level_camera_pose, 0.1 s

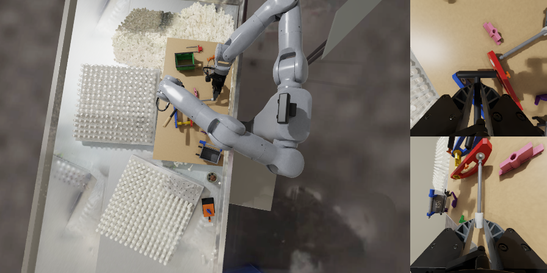R 52 1052 287, -19 67 -71, -6 72 70, 15. L -143 1027 244, 3 100 -1, 90 -3 -44, 12. Camera 1167, 0 100 7, 100 0 0
R513763322481567429494572570015 L464757311503600499590497456012

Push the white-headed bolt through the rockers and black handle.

R513763322480568429494571570000 L465760311503600499590497457000
